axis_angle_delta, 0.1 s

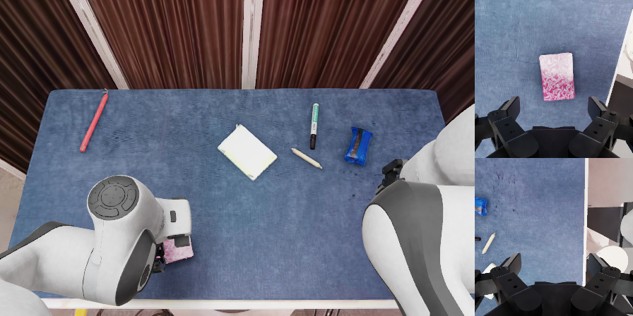R 325 -256 311, -2 0 -100, -100 3 2, 85. L 319 169 104, 0 0 -100, -99 -16 0, 85. Camera 181 -1 884, 40 0 -91, 1 -100 1

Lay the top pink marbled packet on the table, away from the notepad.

left position: -0.4 -1.3 -3.2; rotation: -0.05 0.20 0.98 2.5
